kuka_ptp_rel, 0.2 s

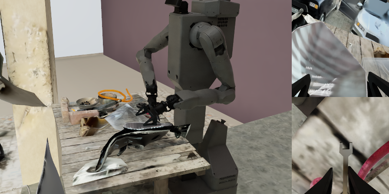R joints -31 -52 89 121 43 -28 70, 223 -119 12, -7 2 -100, 68 73 -4, 23. L joints -30 -8 8 -125 13 29 1, 448 252 178, 93 2 -37, 14 -95 29, 89. Camera 982 1752 894, -33 -88 -34, -94 35 0

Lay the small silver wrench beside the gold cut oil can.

R: PTP_REL {A1 -0.04, A2 -0.20, A3 -0.27, A4 0.17, A5 -0.78, A6 0.32, A7 0.21}
R: GRIP(24.4)
